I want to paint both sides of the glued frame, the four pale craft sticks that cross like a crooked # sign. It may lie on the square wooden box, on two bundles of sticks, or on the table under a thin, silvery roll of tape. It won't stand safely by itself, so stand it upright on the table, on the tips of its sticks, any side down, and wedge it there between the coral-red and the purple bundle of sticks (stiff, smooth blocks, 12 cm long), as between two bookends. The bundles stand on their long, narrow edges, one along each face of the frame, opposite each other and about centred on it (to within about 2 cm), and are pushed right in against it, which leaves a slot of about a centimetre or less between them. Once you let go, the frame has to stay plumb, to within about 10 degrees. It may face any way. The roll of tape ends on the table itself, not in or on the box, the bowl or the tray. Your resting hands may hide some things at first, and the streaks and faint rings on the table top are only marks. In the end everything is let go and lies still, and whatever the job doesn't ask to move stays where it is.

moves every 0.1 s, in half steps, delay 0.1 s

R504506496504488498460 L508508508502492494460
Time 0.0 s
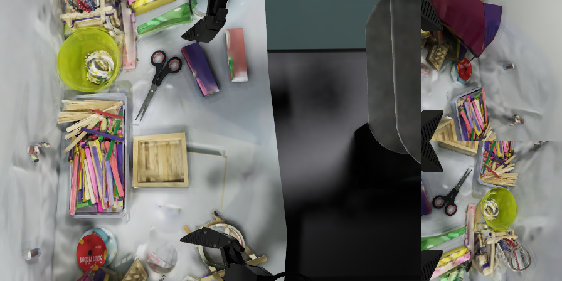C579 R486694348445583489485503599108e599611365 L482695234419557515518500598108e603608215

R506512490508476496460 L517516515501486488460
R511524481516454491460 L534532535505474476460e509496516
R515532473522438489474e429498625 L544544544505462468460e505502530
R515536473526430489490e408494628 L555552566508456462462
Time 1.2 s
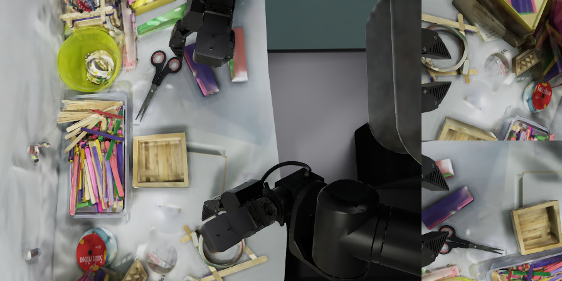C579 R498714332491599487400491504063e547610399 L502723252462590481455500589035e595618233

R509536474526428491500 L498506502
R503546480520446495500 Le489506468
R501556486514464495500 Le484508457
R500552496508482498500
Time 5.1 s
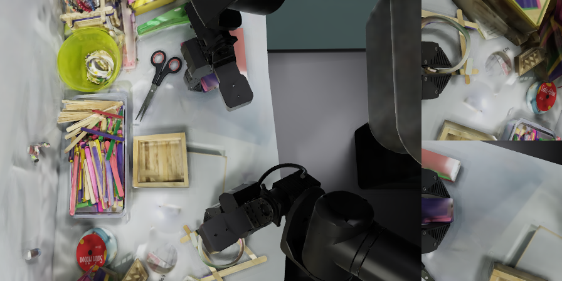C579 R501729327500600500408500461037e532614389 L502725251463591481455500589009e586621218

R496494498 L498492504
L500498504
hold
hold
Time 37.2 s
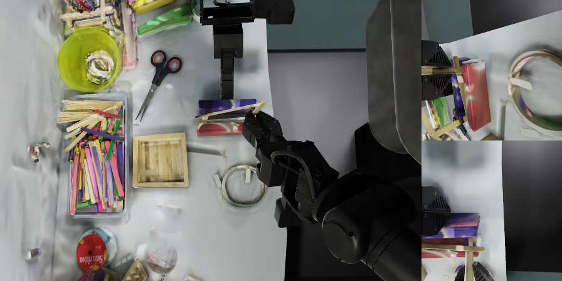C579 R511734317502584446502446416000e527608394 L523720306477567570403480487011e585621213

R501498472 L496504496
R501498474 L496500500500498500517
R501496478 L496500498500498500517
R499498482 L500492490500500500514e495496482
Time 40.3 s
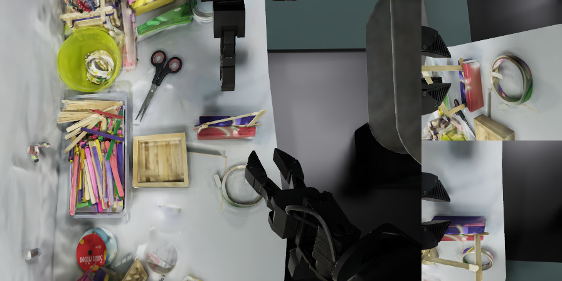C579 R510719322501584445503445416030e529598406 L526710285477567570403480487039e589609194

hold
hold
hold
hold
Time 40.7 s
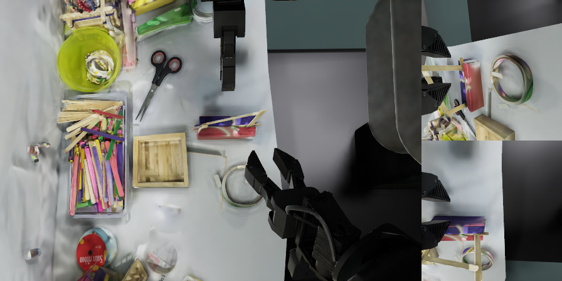C579 R510719322501584445503445416030e529598406 L526709285477567570403480487039e589609194

hold
hold
hold
hold
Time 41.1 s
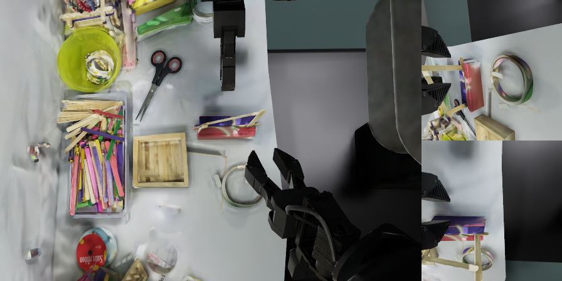C579 R510719322501584445503445416030e529598406 L526709285477567570403480487039e589609194

done
